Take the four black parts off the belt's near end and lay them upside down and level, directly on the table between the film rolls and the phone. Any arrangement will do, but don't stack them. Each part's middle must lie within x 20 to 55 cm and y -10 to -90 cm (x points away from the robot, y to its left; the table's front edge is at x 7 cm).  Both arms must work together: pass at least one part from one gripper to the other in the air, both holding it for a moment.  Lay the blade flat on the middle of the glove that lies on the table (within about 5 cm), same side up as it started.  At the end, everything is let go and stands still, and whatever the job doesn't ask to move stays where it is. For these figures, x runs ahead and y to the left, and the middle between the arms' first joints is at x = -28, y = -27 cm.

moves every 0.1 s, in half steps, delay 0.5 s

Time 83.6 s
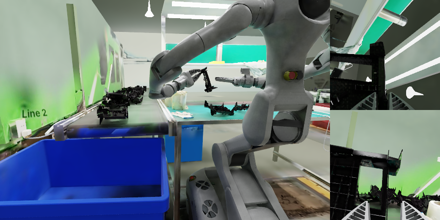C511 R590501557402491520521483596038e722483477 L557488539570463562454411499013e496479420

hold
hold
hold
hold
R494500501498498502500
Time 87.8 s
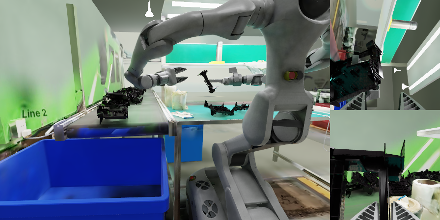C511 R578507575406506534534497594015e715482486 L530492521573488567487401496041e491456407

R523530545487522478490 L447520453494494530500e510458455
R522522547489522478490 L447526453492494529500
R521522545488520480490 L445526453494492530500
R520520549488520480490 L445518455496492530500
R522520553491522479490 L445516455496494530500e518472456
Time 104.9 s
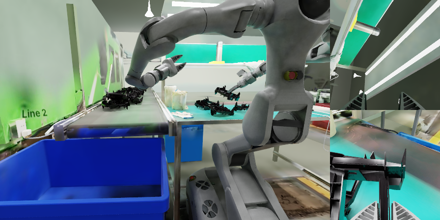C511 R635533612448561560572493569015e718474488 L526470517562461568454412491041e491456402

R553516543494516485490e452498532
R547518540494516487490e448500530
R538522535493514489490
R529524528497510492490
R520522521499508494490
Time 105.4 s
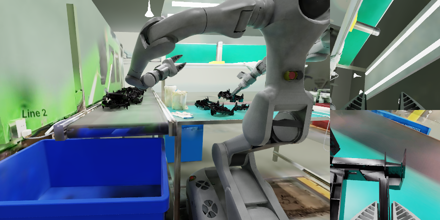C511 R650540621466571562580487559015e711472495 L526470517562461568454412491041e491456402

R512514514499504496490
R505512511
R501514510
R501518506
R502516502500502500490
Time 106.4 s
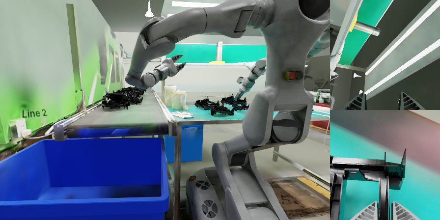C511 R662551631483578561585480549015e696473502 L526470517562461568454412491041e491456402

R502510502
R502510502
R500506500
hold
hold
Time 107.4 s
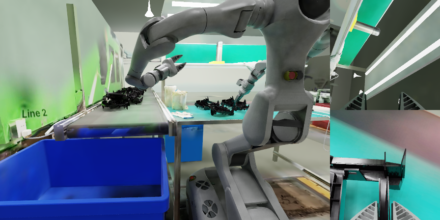C511 R662556631483578561585480549015e694475501 L526470517562461568454412491041e491456402

R501494496
R503488492
R506478483
R509470475
R512460469
R514452466
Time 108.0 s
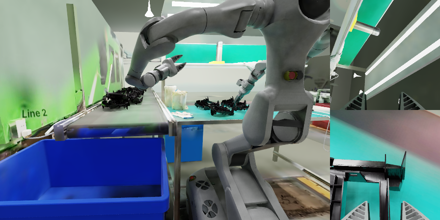C511 R662556631483578561585480549039e695475501 L526470517562461568454412491041e491456402

R512446471
R511446475
R508444487
R507446495
R502460498
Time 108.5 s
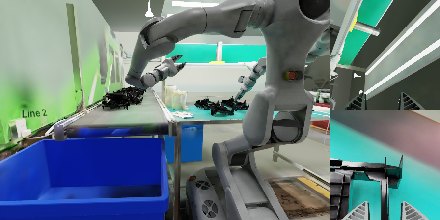C511 R663548626483577561585480549039e703473499 L526470517562461568454412491041e491456402

R500470500
R500482500
R500488502
R500494500
R498494500
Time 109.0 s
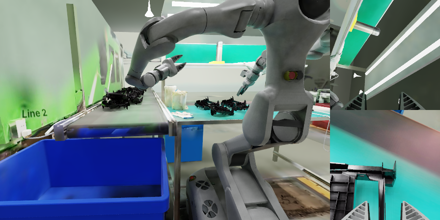C511 R665536621484578561585480549039e709469498 L526470517562461568454412491041e491456402

R498494500
R498494500
R498496500
hold
hold
hold
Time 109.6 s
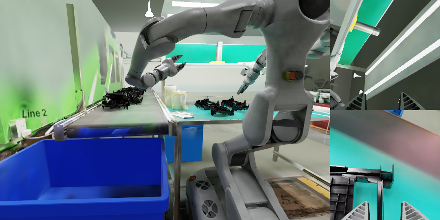C511 R665534621484578561585480549039e709468498 L526470517562461568454412491041e491456402

hold
hold
hold
hold
hold
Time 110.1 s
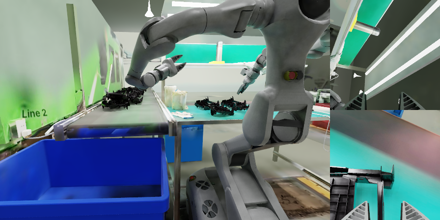C511 R665534621484578561585480549039e709468498 L526470517562461568454412491041e491456402

hold
hold
hold
hold
hold
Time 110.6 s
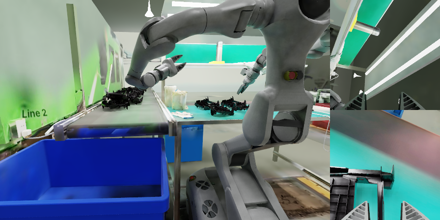C511 R665533621484578561585480549039e709468498 L526470517562461568454412491041e491456402

done
